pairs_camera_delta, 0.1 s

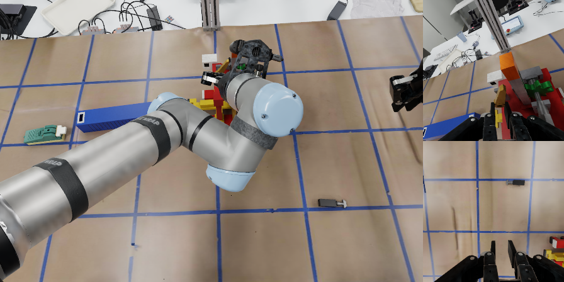R 400 -75 565, 6 41 91, -100 5 4, 23. L 19 -160 687, -27 -37 89, 93 15 35, 19. Camera 797, -6 -41 -91

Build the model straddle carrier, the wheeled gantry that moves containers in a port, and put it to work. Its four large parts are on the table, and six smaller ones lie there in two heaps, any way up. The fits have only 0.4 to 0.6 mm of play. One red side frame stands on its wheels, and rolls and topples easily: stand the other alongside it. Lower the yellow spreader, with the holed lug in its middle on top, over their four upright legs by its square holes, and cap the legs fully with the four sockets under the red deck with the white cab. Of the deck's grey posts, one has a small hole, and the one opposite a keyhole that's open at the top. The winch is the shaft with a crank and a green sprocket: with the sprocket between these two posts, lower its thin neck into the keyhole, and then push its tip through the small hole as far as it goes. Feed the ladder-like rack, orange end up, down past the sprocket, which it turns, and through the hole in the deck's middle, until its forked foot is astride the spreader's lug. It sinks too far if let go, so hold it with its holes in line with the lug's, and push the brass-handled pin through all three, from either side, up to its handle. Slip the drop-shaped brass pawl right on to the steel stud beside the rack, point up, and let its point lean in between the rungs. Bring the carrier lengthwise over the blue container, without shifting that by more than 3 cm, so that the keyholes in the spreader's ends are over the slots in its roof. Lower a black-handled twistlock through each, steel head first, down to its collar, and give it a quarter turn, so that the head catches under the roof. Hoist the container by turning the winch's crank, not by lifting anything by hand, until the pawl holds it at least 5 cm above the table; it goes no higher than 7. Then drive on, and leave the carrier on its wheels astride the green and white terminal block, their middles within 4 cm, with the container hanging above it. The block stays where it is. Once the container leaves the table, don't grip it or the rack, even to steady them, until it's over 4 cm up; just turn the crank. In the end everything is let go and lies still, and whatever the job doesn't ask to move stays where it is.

R: grip=-1 | L: position x=+0 y=-2 z=+3 rotation rx=-0.1 ry=-0.1 rz=+0.0 grip=-19
